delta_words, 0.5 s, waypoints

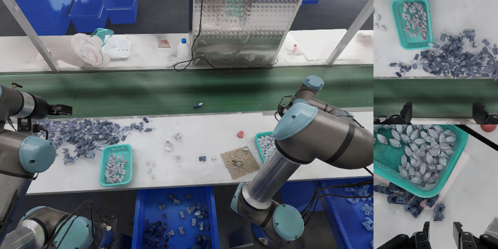R 555 955 639, 0 100 0, -59 0 81, 38. L -467 618 450, -1 88 48, -100 1 -4, 87. Camera 1047, 1 84 55, 100 -1 0

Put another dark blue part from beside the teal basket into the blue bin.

R left 3 down 73 near 2 cw 3 close 1 L open 1
